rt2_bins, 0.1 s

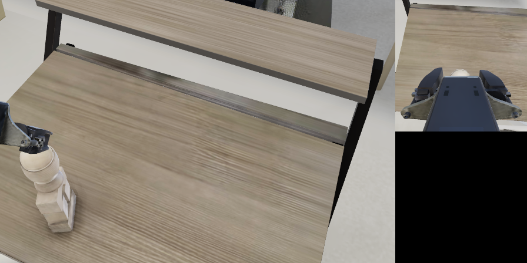R 202 159 201, 63 6 -77, 9 -100 0, 55. Camera 4 -165 590, 58 26 -77, 42 -91 0

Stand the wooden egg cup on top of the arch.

1 128 128 128 128 128 128 0
